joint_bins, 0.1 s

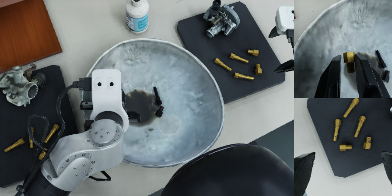R joints -73 -76 80 63 50 -14 89, 293 -321 99, 18 48 -86, 92 -38 -2, 80. L joints -57 40 -41 -21 -98 44 61, 336 24 103, 73 -31 -62, -38 -93 1, 15. Camera 83 60 690, 34 -14 -93, -38 -93 0

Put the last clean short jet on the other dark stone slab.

128 127 128 125 128 128 127 255 131 125 133 128 129 133 128 0
